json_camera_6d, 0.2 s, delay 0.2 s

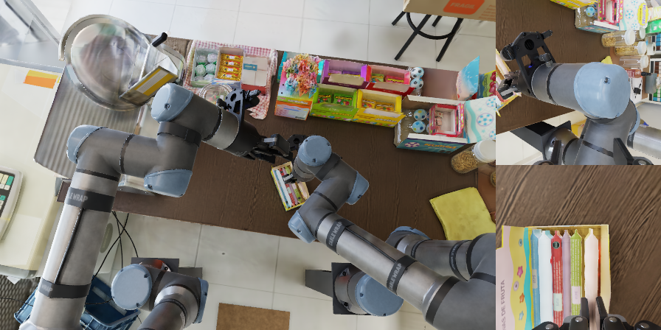R 171 46 1144, 2 27 96, 94 -33 8, 10. L 76 -18 808, 71 30 64, 69 -10 -71, 51. Camera 1203, -1 -28 -96
{"right": {"position": [0.171, 0.046, 1.144], "rotation": [-0.339, -0.904, 0.261, 0.941, -0.330, 0.077], "gripper": 0.010}, "left": {"position": [0.076, -0.018, 0.808], "rotation": [0.150, -0.949, 0.279, 0.692, -0.101, -0.715], "gripper": 0.051}}

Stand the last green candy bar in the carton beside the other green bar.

{"right": {"position": [0.171, 0.055, 1.169], "rotation": [-0.338, -0.904, 0.263, 0.941, -0.329, 0.079], "gripper": 0.000}, "left": {"position": [0.077, -0.018, 0.808], "rotation": [0.150, -0.949, 0.277, 0.691, -0.099, -0.716], "gripper": 0.051}}
